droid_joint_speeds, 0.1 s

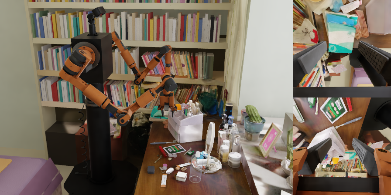R joints 142 -89 -100 -76 40 116 121, 479 -93 235, 4 46 -89, -100 7 -1, 53. L joints -120 -88 104 -111 -13 138 -21, 461 393 244, 2 0 -100, -1 -100 0, 73. Camera 525 -1773 964, -10 93 -34, 99 11 0

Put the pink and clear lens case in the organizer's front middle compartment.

[-0.12, 0.36, -0.11, -0.23, -0.04, 0.27, -0.15, 0.24, 0.00, 0.00, 0.00, 0.00, 0.00, 0.00, 0.00, 0.00]
